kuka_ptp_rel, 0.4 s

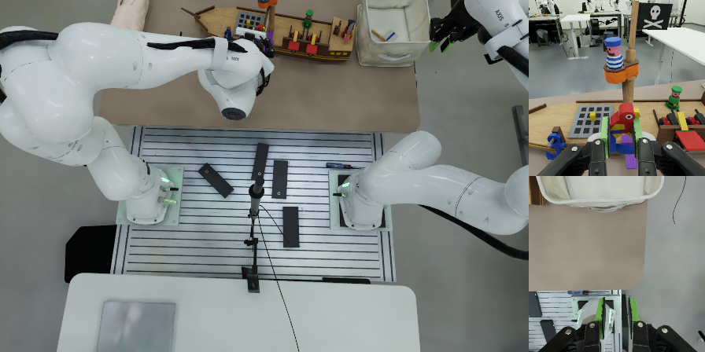R joints 40 -48 -39 -129 -28 86 13, 349 -520 282, 0 1 -100, 0 -100 -1, 29. L joints -55 -5 0 -141 116 129 -140, 449 4 189, 97 -17 -20, -17 -99 0, 27. Camera -240 -26 1003, 25 0 -97, 3 -100 1

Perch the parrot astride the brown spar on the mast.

R: GRIP(28.3)
L: PTP_REL {A1 0.67, A2 2.04, A3 0.46, A4 2.10, A5 1.34, A6 0.49, A7 -0.44}
L: GRIP(0.6)
